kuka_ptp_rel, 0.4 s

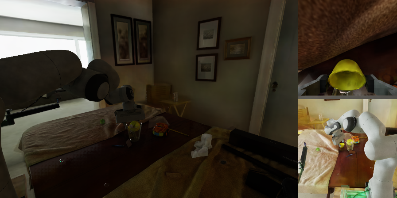R joints 24 77 15 -46 -32 97 18, 620 319 35, -17 -44 -88, 94 -34 -1, 58. Camera 117 -427 480, 64 72 -27, 75 -66 0

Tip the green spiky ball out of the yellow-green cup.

PTP_REL {A1 0.20, A2 0.36, A3 -0.03, A4 0.84, A5 0.07, A6 -0.62, A7 -0.25}
GRIP(77.9)
